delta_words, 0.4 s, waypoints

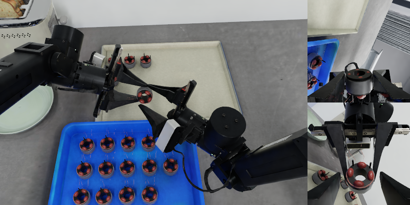R -14 463 349, -80 -7 59, 37 -83 41, 49. L -31 463 364, 91 42 3, 38 -85 38, 35. Camera 604, 0 81 59, 100 0 0

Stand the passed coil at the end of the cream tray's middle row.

R right 0 close 29 L away 1 tipaway 0 close 14
